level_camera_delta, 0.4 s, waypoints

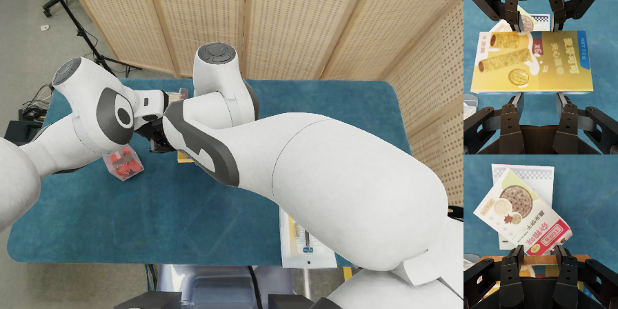R -67 673 323, -12 99 -4, 7 -3 -100, 42. L -176 661 311, 37 93 2, 7 -1 -100, 43. Camera 847, 0 93 37, 100 0 0

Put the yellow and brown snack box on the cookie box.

R529513516504503507499 L574525521500504499499
